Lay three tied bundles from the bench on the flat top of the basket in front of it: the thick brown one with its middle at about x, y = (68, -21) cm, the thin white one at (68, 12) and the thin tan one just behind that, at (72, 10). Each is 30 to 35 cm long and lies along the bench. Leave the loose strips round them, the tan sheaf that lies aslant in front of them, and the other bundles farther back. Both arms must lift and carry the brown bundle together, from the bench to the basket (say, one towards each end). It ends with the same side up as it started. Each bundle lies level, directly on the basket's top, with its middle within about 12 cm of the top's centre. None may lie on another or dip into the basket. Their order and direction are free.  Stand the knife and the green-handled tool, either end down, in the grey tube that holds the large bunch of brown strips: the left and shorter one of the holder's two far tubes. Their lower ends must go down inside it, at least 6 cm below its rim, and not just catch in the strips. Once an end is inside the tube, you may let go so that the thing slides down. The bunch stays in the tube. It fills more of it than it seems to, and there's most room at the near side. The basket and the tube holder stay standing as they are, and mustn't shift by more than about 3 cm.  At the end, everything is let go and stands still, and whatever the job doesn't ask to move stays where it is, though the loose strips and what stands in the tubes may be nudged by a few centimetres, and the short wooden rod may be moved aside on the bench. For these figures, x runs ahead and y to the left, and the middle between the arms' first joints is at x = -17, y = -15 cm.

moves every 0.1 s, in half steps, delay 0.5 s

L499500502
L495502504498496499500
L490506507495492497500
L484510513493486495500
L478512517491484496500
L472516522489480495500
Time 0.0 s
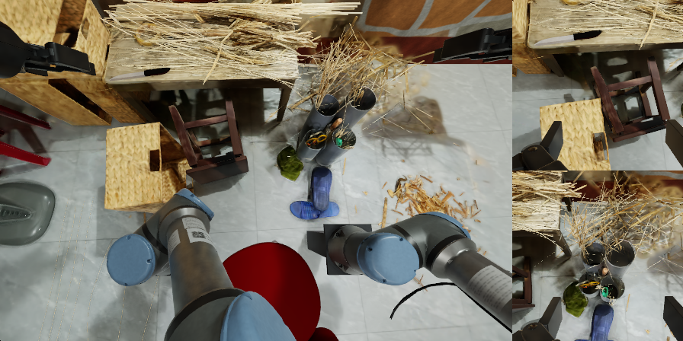C576 R596584323498586551600502502088 L415593321502590544600497500088

L469518527486476495500
L465524532485472494500
L465526536483468496500
L461532541483464496500
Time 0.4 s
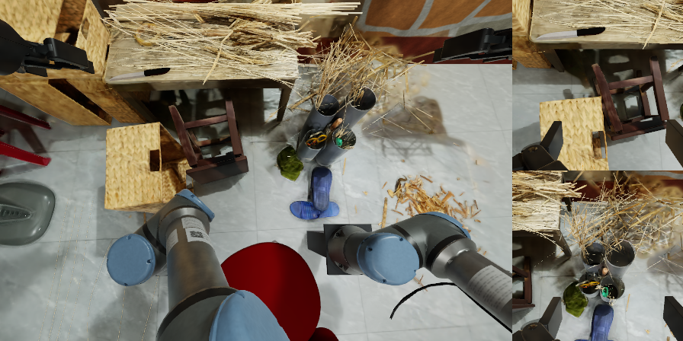C576 R596584323498586551600502502088 L413594323502591541600496506088

L459536547484462498500
L459542554483460500500
L461546558483458503500
L462552564485456504500
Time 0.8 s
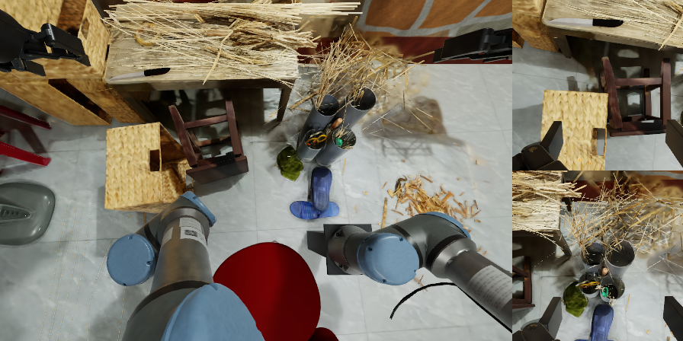C576 R596584323498586551600502502088 L407598328499594533597494522088

L464558568485456507500
L466562572486454510500
L472566574488454514500
L477570577491454516500
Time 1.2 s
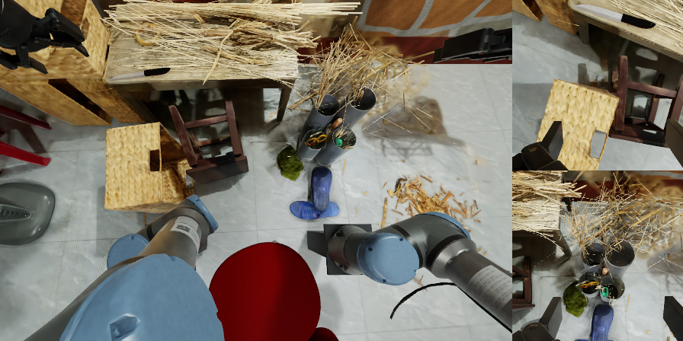C576 R596584323498586551600502502088 L399605337493597521589496546088

L483574579494456518500
L486576581496456519500
L492580580498456520500
L498582579501458523500
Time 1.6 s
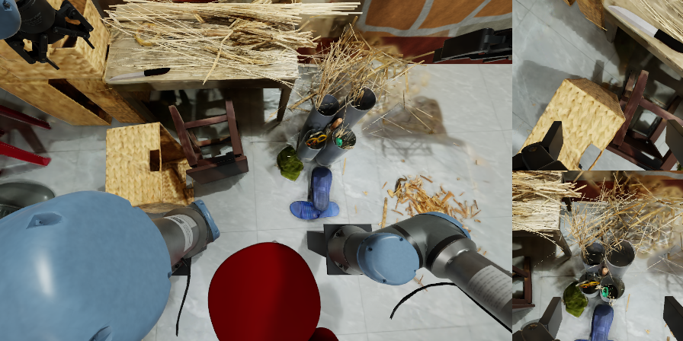C576 R596584323498586551600502502088 L393616349484598509571506570088

L503584576503460524500
L509582573506462526500
L513584571509464526500
L517582566510468527500
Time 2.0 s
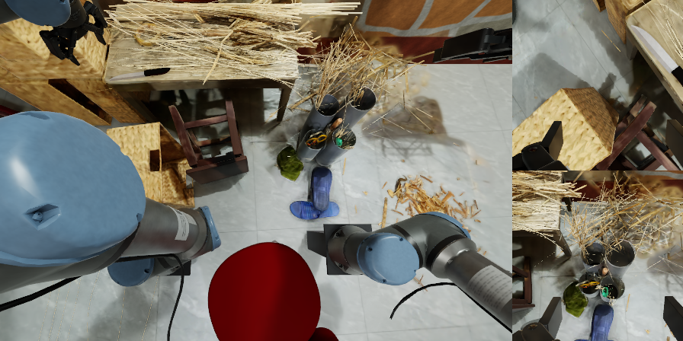C576 R596584323498586551600502502088 L390630363471596498547516587088

L520580561510472524500
L522576555511474523500
L524572549514476522500
L525566545514478522500
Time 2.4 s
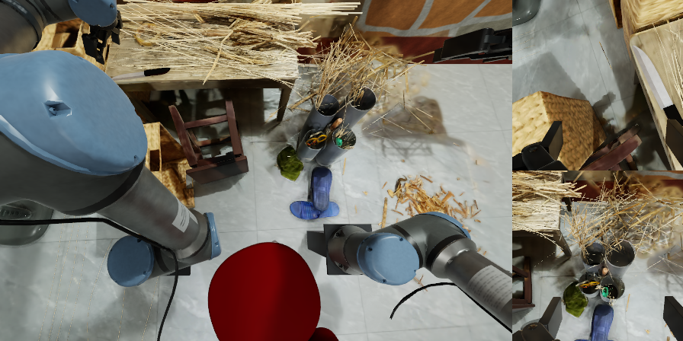C576 R596584323498586551600502502088 L391645377458590491520519596088

L524560539513482519500
L523552533510486517500
L519546526510488514500
L517536522509490511500
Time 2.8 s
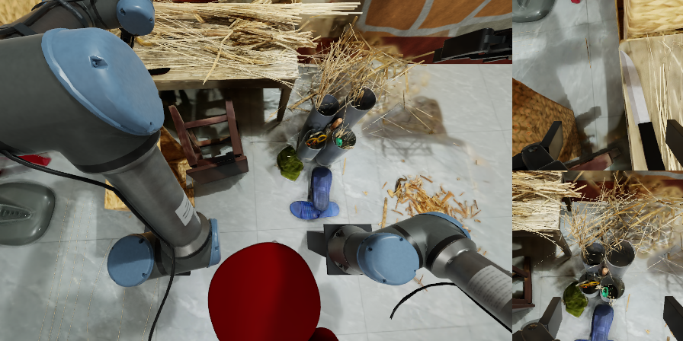C576 R596584323498586551600502502088 L394659388446583488500514599088

L511528515507494507500
L507516510504496505500
L504508505
hold
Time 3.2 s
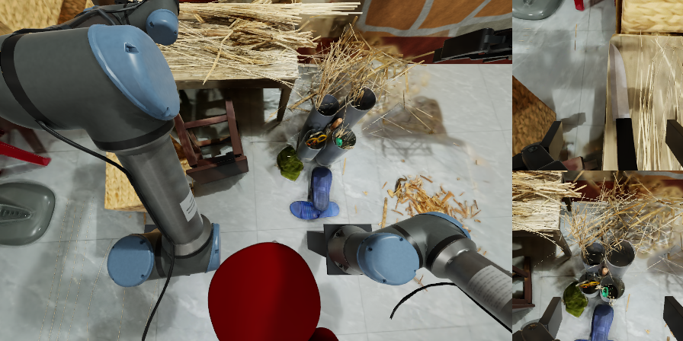C576 R596584323498586551600502502088 L398670395437577488487505599088

hold
hold
hold
hold
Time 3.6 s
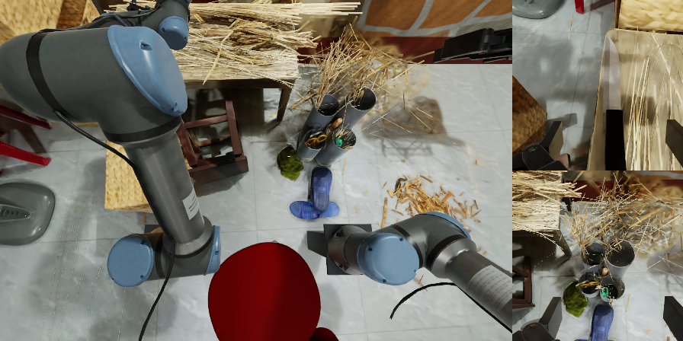C576 R596584323498586551600502502088 L400674398434574489483500599088

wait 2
L499512502500502500463
L498524503500502500463
L497532505500502500464
L496532502500502500479
L497520500500502500494
L496518499
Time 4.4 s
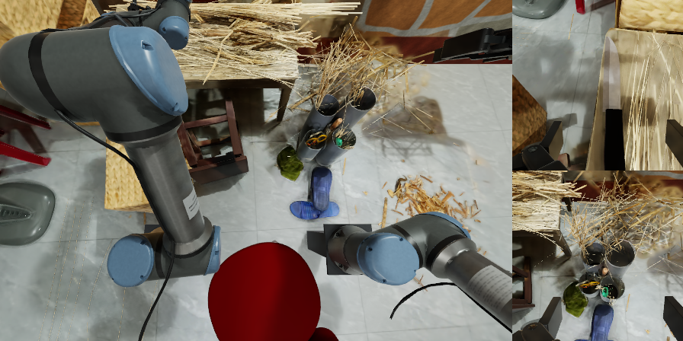C576 R596584323498586551600502502088 L401674398434574488483500599087

L497518500
L497524500
L497522500
L497520500
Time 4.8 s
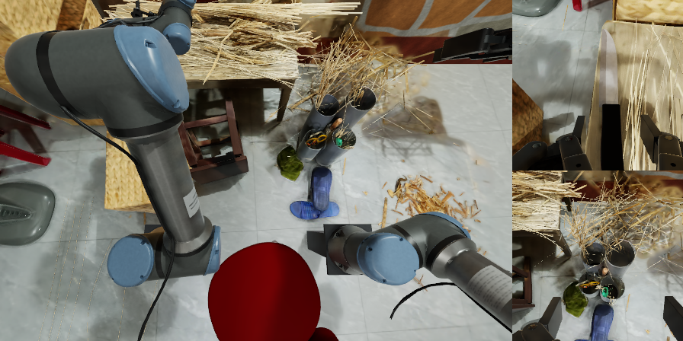C576 R596584323498586551600502502088 L400679399434574490484500599050

L497518500
L498512499
L497512498
L497512498
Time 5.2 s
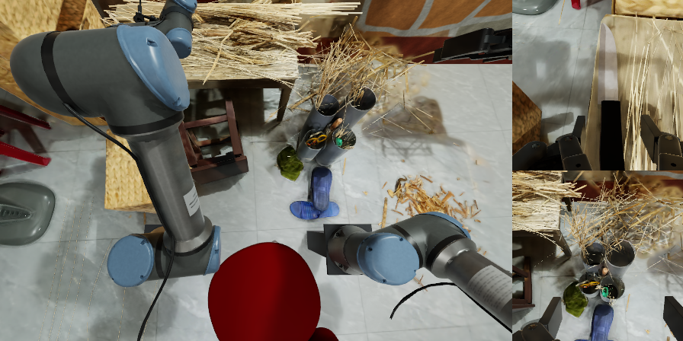C576 R596584323498586551600502502088 L400683399434574490485500599051

L498514499
L498512499
L498510499
L498508499
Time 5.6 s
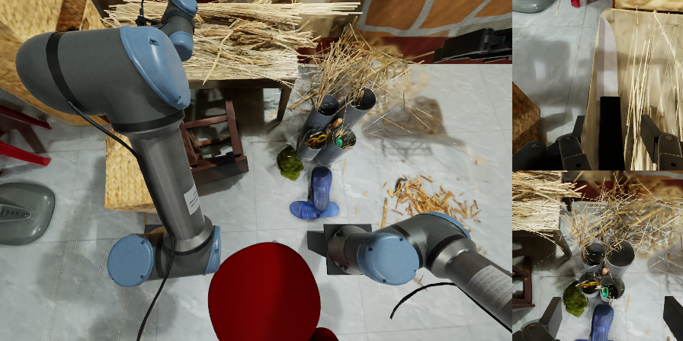C576 R596584323498586551600502502088 L400686399434574490485500599051

L498508499
L500508497
L500508497
L498508499
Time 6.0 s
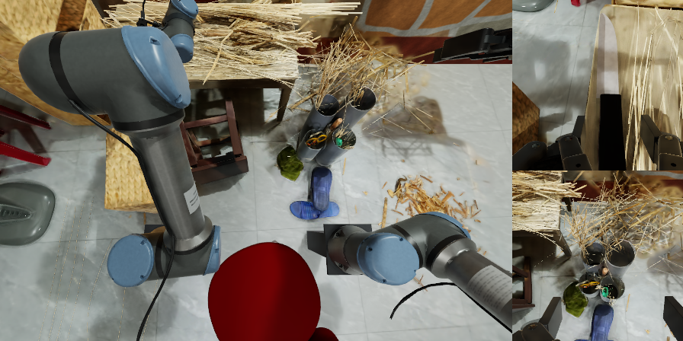C576 R596584323498586551600502502088 L400688399434574490485500599051

L498508499
L498506499
L498504499
L498506499
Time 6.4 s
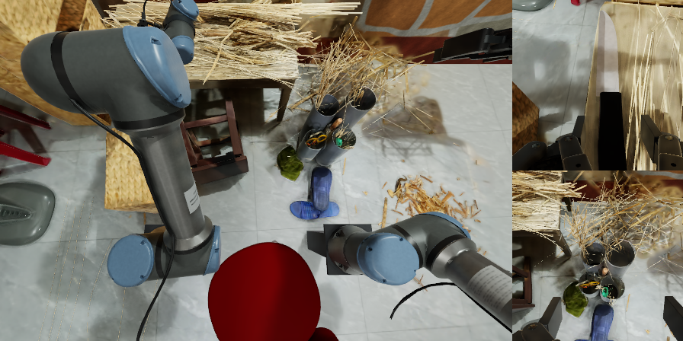C576 R596584323498586551600502502088 L400689399434574490485500599051

L498508499
L498508499
L498506499
L498506499
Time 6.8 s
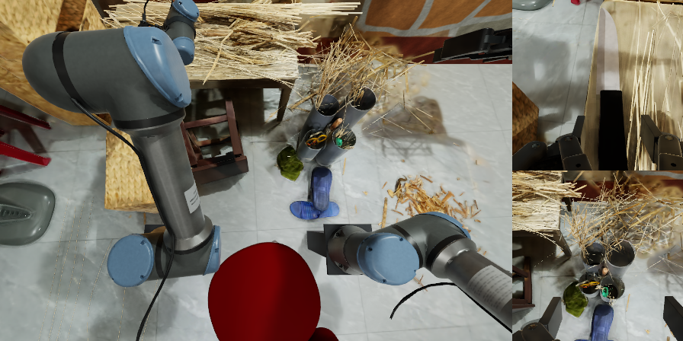C576 R596584323498586551600502502088 L400690399434574490485500599051

L498504499
L500504497
hold
hold
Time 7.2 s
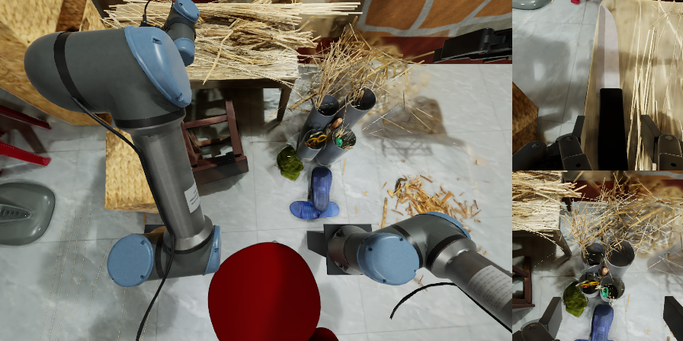C576 R596584323498586551600502502088 L400691399434574490485500599051

hold
hold
L498500499500502500460
L498498499500502500460
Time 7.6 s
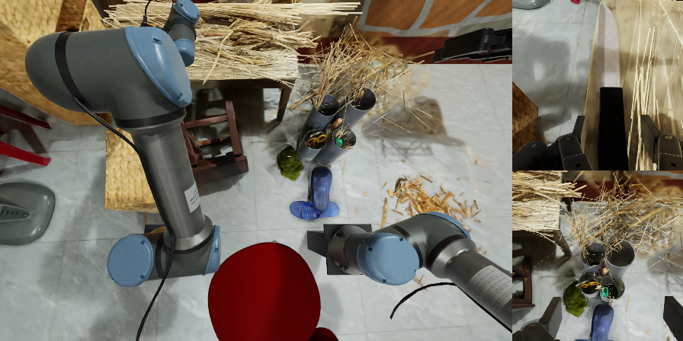C576 R596584323498586551600502502088 L400691399434574490485500599051

L497498500500502500460
L499496502500500500466
L499498502500500500476
L502498501500500500476
L502488501500500500476
L500476500
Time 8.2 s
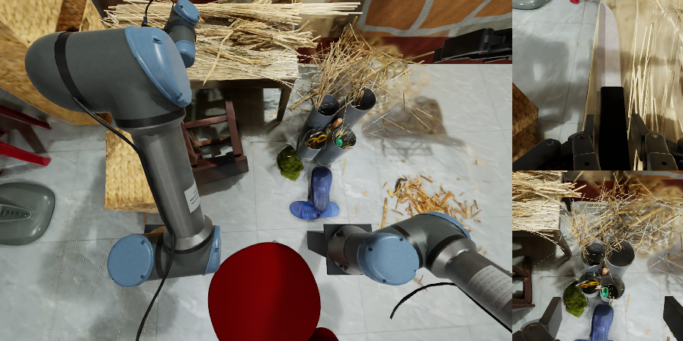C576 R596584323498586551600502502088 L400692399434574490486500599029

L500466500
L502464501
L500464503
L500464503
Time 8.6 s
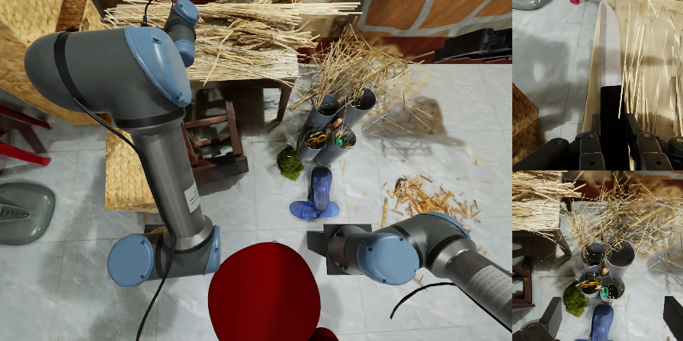C576 R596584323498586551600502502088 L399691399434574490485500599024

L500466500
L500468500
L500480500
L500492503
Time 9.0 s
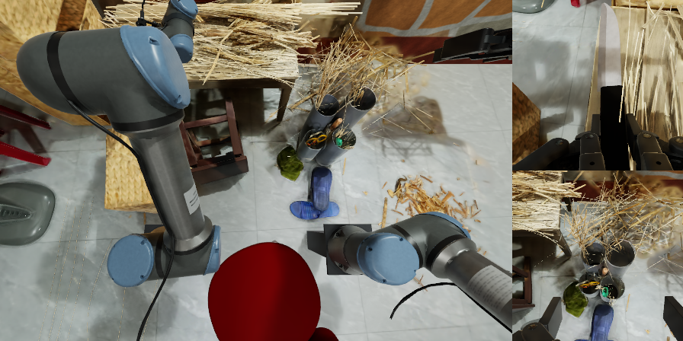C576 R596584323498586551600502502088 L400686399434574490485500599024

hold
hold
hold
hold
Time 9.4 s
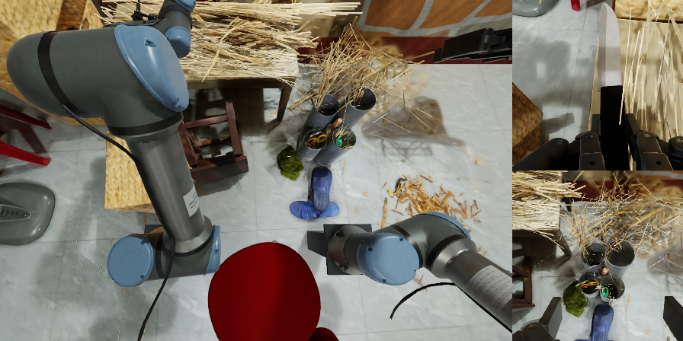C576 R596584323498586551600502502088 L400680399434574490485500599024

L517496497504500498490
L562480492513498489490
L627458480523496477490
L690436464533494464490
L738424438537492455490
L769412412538490446490
L784406380534488438490
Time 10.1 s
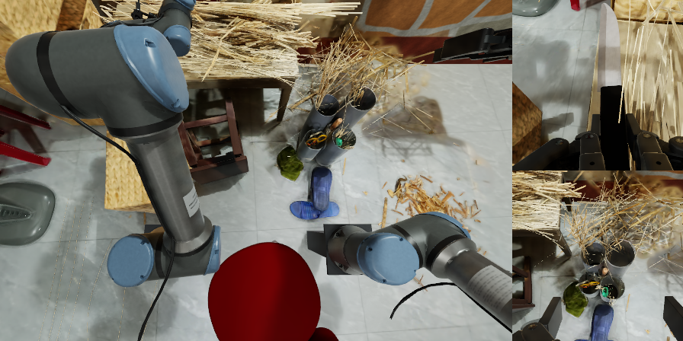C576 R596584323498586551600502502088 L402679399435575491485499599024

L681438415522494459490
L674438400515494459490
L685434374511494454490
L660440388509494460490
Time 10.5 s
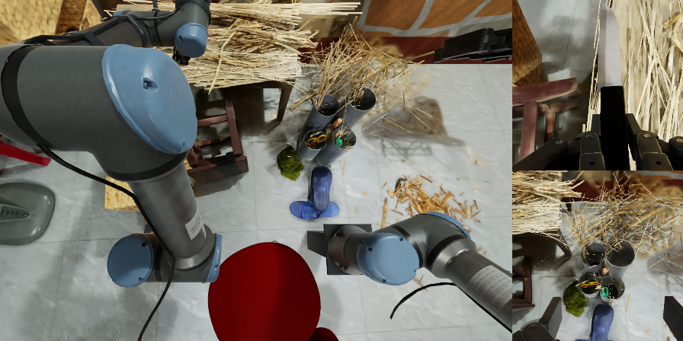C576 R596584323498586551600502502088 L437668391454589505479483596024

L630448389507496463490
L624452384504496463490
L637442362500496458490
L581464413499498474490
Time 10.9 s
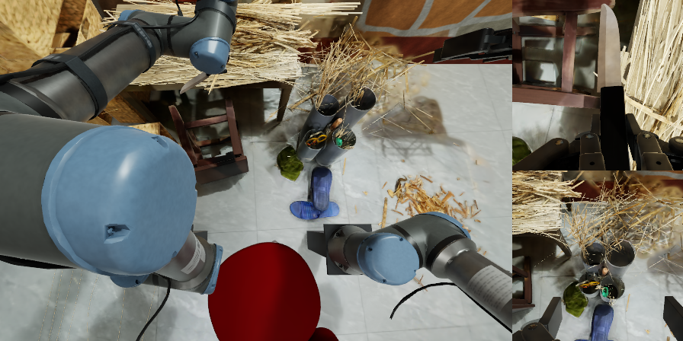C576 R596584323498586551600502502088 L476655372482597517468478592024

L533484460498500489490
L508498489
hold
hold
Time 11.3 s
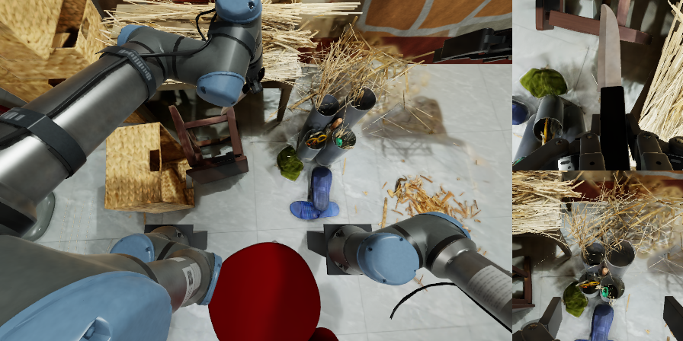C576 R596584323498586551600502502088 L504644349508598521460484590024

hold
L505502503
L517506517505496496490
L536510535509494491490
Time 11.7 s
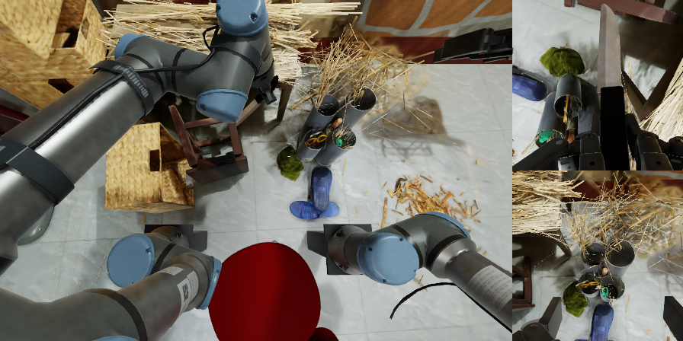C576 R596584323498586551600502502088 L511641341515597520458488590024

L557516551512492486490
L575522561513492482490
L589526568516490477490
L599530571517490473490
L608532569518490471490
L614534564518490468490
L615534552517492466490
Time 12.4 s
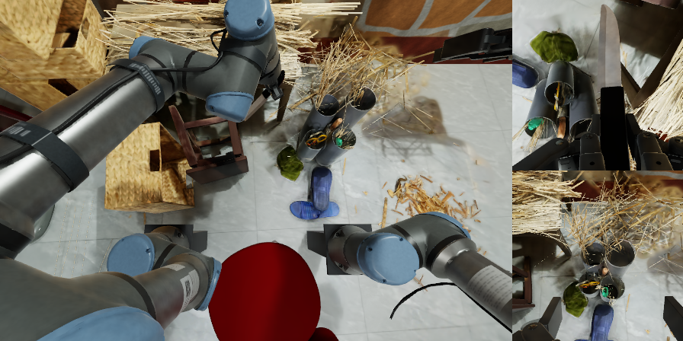C576 R596584323498586551600502502088 L518643348520594526454486588024

L616536541516494464490
L611536527514496463490
L604536515513496465490
L594534506510498465490
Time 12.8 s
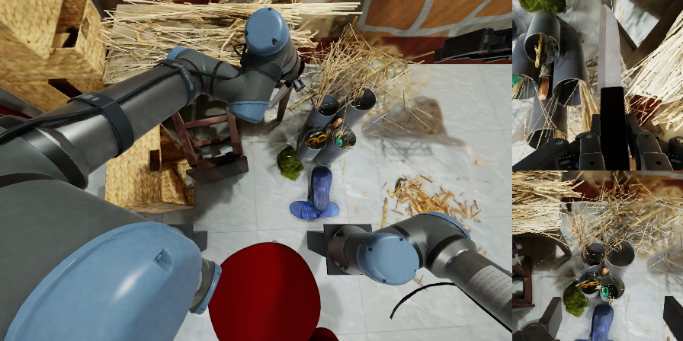C576 R596584323498586551600502502088 L537649361534586538446485583024

L583532498508498471490
L570530491506500475490
L556524486505500479490
L541518487503502482490
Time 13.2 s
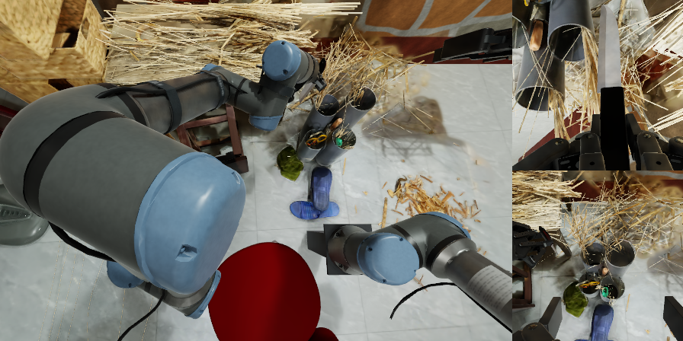C576 R596584323498586551600502502088 L557655368550572548440490579024

L523512492503502490490
L511506495
L504502498
hold
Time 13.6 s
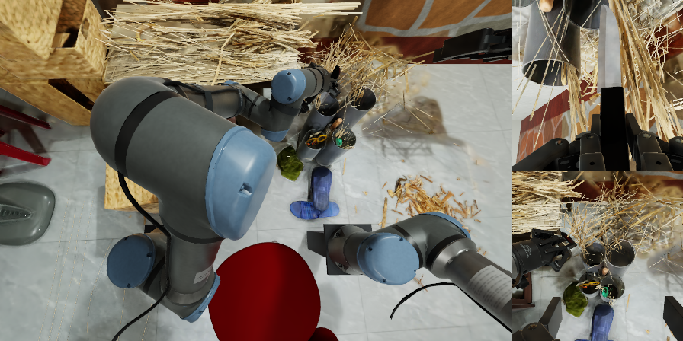C576 R596584323498586551600502502088 L572660368562559552438497578024

hold
hold
L503512500
L506524499499500502490
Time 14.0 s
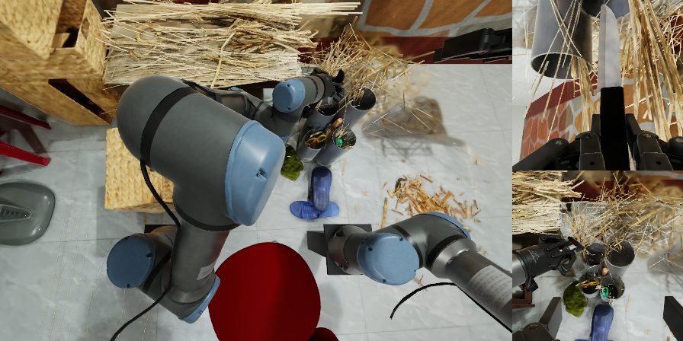C576 R596584323498586551600502502088 L576662366566554552439500579024

L507532497
L505522496
L506524499499500502490
L506526502496500502490
L506534502
L504524501
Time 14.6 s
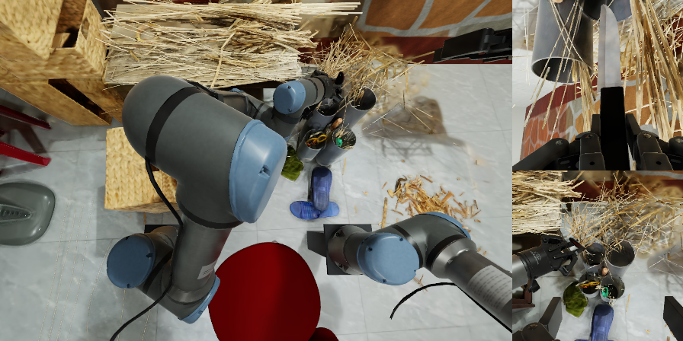C576 R596584323498586551600502502088 L577665366566554552438500579024

L504522501498500503490
L505522503
L504528505497500505490
L504526505
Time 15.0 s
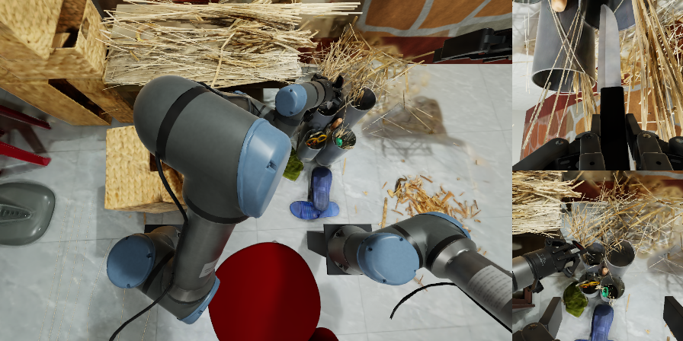C576 R596584323498586551600502502088 L578670366565556551438500579024

L505522503
L503522502499500502490
L503518502
L503518502498500503490
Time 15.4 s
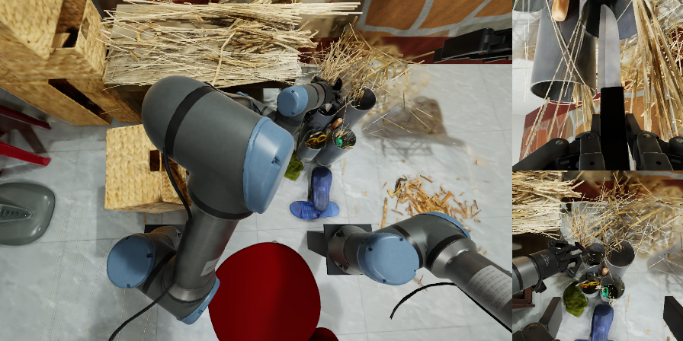C576 R596584323498586551600502502088 L578674366564558550438500579024

L503516502
L503514502
L502512501
L502510501
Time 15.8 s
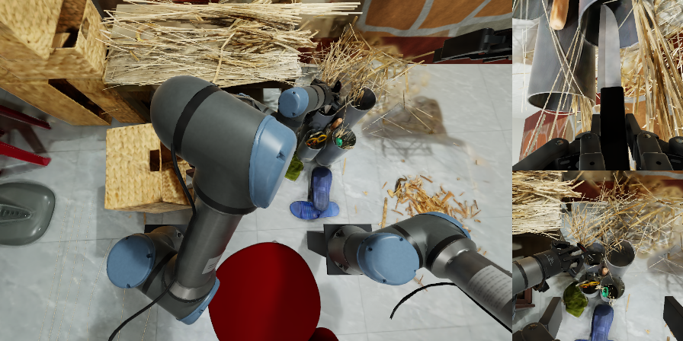C576 R596584323498586551600502502088 L579678367564559550438500579024

L502510501499500502490
L502510501
L502510501
L502508501
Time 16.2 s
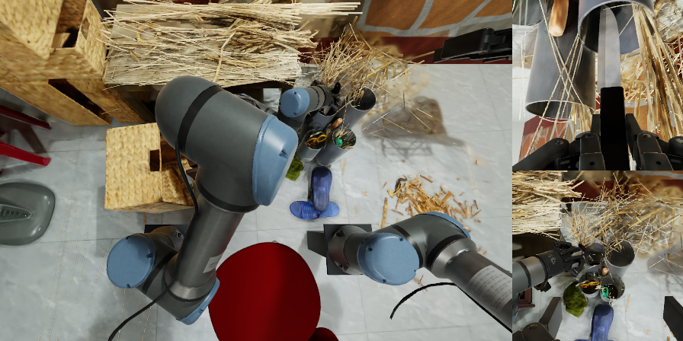C576 R596584323498586551600502502088 L580681367563560549438500579024

L502506501
L502506501
L502506501499500502490
L502506501
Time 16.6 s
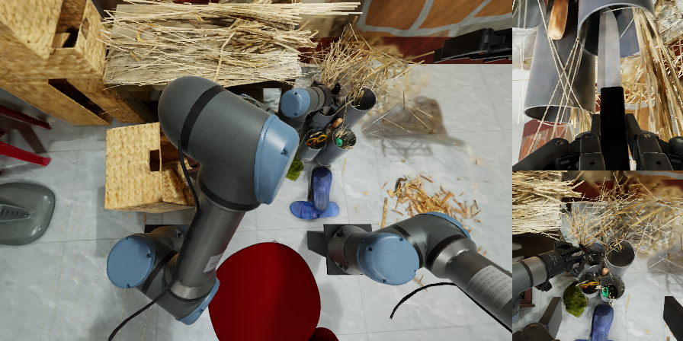C576 R596584323498586551600502502088 L580683368562561549438500579024

L502506501
L502504501
L502506501
L500506500
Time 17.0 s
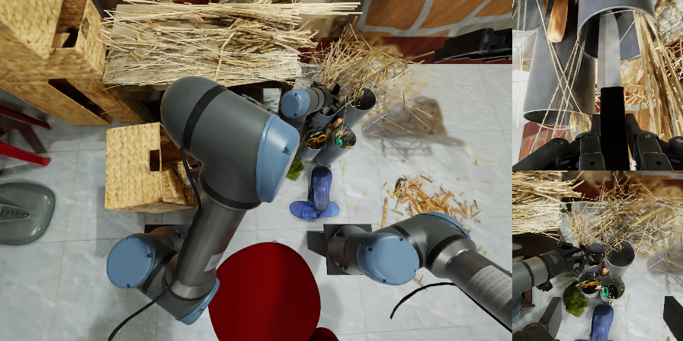C576 R596584323498586551600502502088 L580684368562561549438500579024

L500506500
L502506501499500502490
L502506501
L502506501
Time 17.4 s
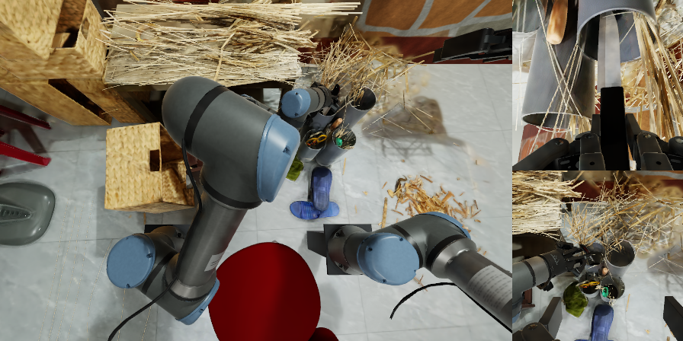C576 R596584323498586551600502502088 L580685368562562548438500579024

hold
hold
hold
hold
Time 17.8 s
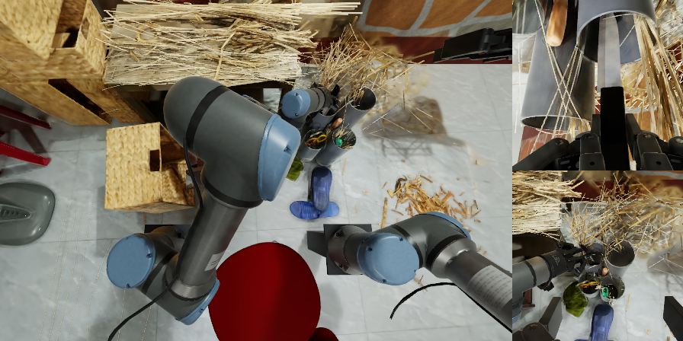C576 R596584323498586551600502502088 L581686368562562548438500579024

L500500500502500501518
L500498500500500500518
L500498500500500500518
L500500500500500500511
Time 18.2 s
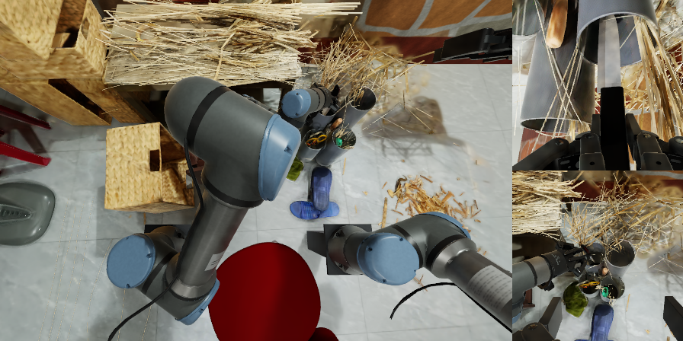C576 R596584323498586551600502502088 L581686368562562548438500579024

L492492494
L484484488
L478478482
L485482490
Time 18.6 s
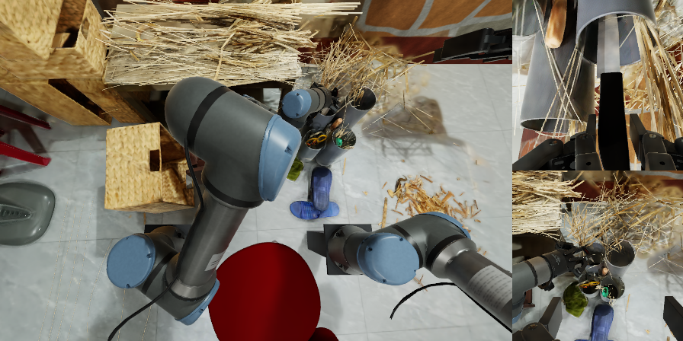C576 R596584323498586551600502502088 L581686368561562548438500579037

L488484486
L486482485
L482478480
L488482486
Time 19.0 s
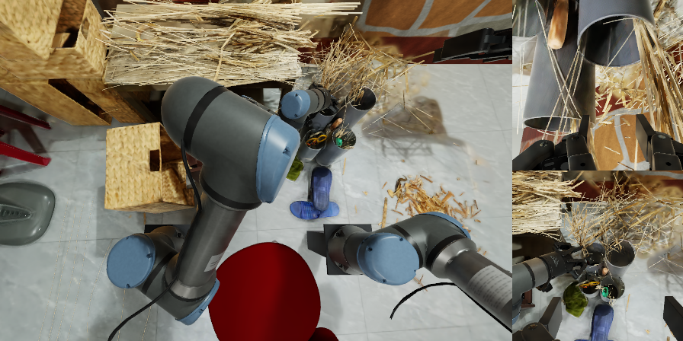C576 R596584323498586551600502502088 L579685367561562548438500579042

L489482485
L490482483
L487478476
L492484484
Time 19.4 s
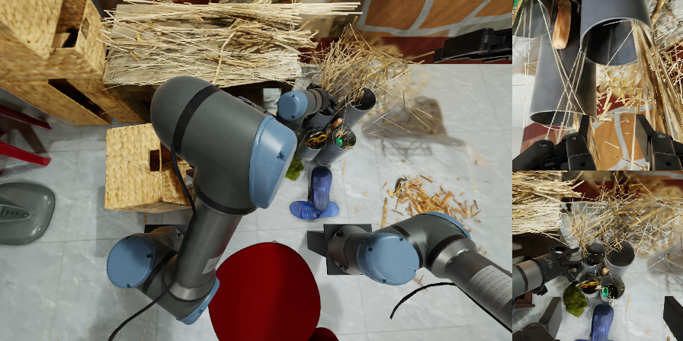C576 R596584323498586551600502502088 L576682364561562548438500579042

L491482481
L491482481
L489478475
L493484483
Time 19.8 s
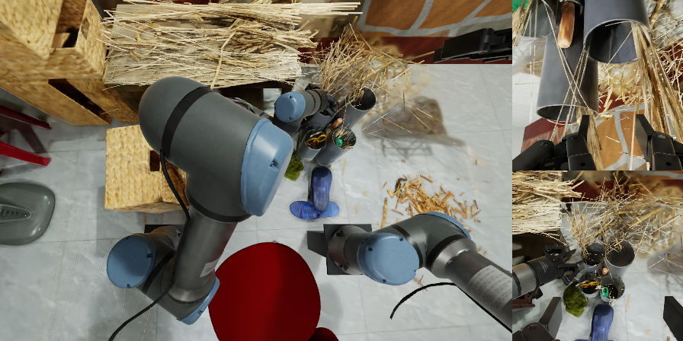C576 R596584323497586551600502502088 L574679361561562548438500579042

L491484481
L489482480
L487478476
L493484483
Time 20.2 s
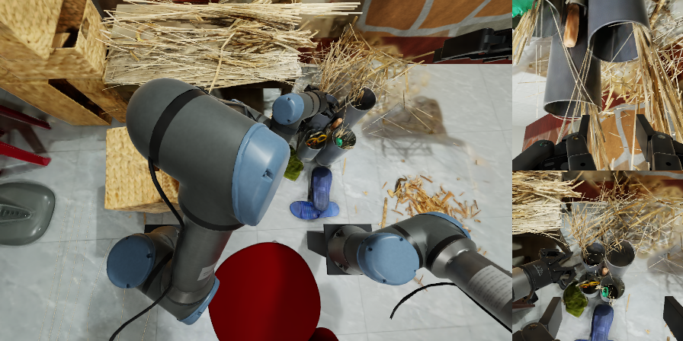C576 R596584323497586551600502502088 L572676358561562548438500579042

L497492490
L500498497
hold
hold
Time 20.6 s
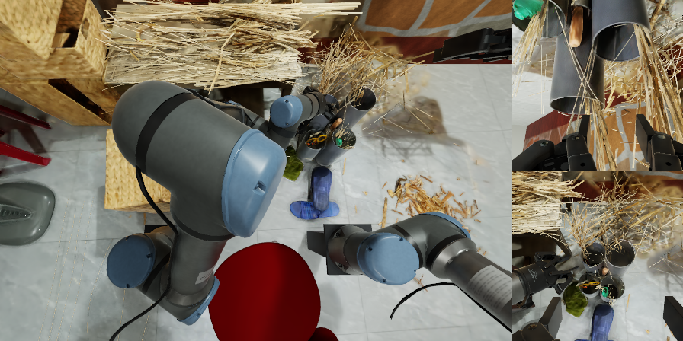C576 R596584323497586551600502502088 L571673354561562548438500579042

hold
L497498505
L484498526501500506500
L468498556505500513500
L449494586508500523500
L428492608509500529500
L405486626507500535500
L384482639507502539500
